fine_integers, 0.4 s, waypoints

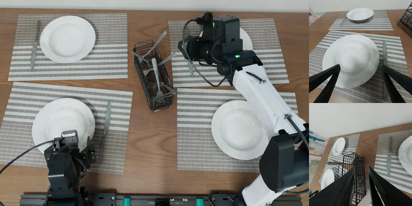R 472 -61 203, 57 52 -63, 23 -84 -48, 29. L 184 285 92, 80 18 -57, 16 -98 -8, 91. Camera 28 50 907, 34 -2 -94, 1 -100 2
47207,-6059,20319,-24250,-724,-8747,2912,18382,28538,9224,-26579,-1635,-13767,9100

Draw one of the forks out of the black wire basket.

48785,-3446,20719,-23403,-366,-8873,2887,18384,28539,9230,-26577,-1634,-13770,9100
